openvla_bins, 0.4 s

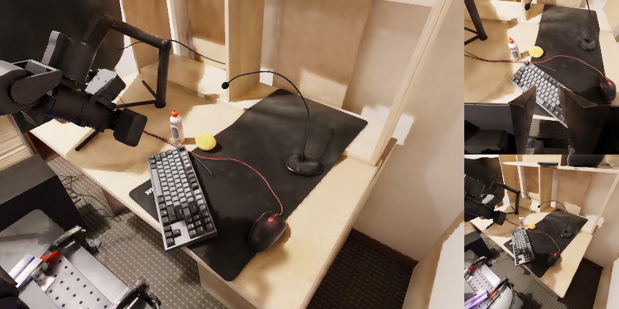R -220 -62 622, 40 15 91, 84 34 -42, 28. Camera 638, 0 -75 -66

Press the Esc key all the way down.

144 132 219 95 107 136 0
